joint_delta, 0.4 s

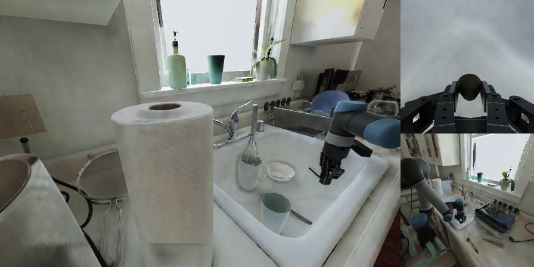R joints -216 -81 145 -154 -90 103, 357 -96 104, 2 0 -100, -65 76 -2, 27. Camera 210 612 521, 76 -53 -38, -58 -82 -2

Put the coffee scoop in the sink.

R508566495445496508473
